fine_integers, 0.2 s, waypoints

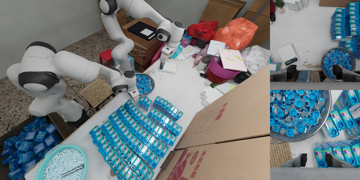R 301 105 163, 0 0 -100, 97 -24 0, 42. L 360 491 341, -1 -2 -100, 2 -100 2, 78. Camera 623 -193 957, -36 39 -85, 74 68 0
30106,10459,16327,-24730,-19346,47,4159,35960,49127,34097,31219,383,-93,7800

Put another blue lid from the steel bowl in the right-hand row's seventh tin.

29066,13854,16253,-24125,-20089,70,4144,35958,49103,34099,31219,382,-93,7800
